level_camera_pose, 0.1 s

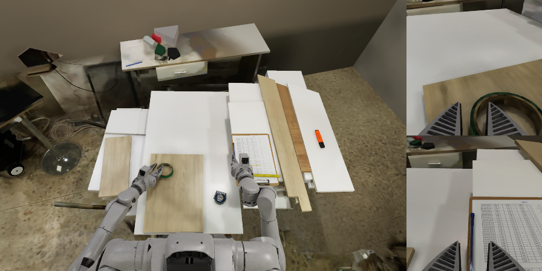R 206 1150 630, -2 58 82, 100 0 2, 35. L -232 1306 643, 32 52 79, 93 0 -37, 32. Camera 1351, 2 83 55, 100 -2 0
R551788407498558582600500502035 L442827411532552579593500463032

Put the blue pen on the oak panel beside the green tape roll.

R551790412498557582600500502027 L442826411532552579593500463036
